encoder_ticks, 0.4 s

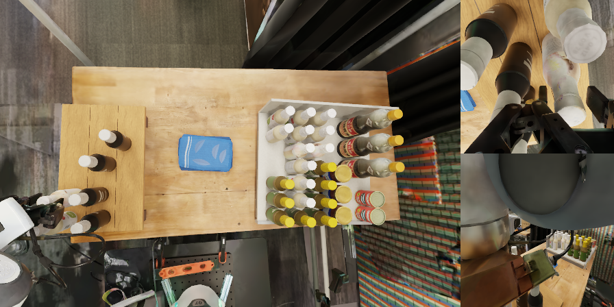R joints 47 -7 0 -127 -17 126 70, 401 351 244, 23 -9 -97, 26 97 -3, 42. Camera 452 7 912, 8 -14 -99, -2 -99 14
2577,1964,2049,600,1852,3476,2850,42

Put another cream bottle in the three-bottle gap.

2576,1954,2048,578,1848,3503,2854,0
